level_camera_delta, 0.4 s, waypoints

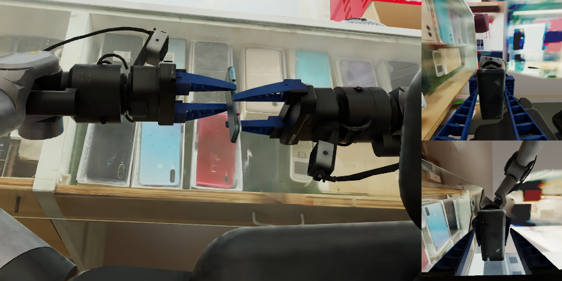R 107 565 379, -100 0 -8, 0 -100 0, 68. L 88 566 401, 100 0 7, 0 -100 0, 48. Camera 690, 10 86 50, 99 -12 0

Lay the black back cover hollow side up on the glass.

R496499502500500500499 L500500500500500500489
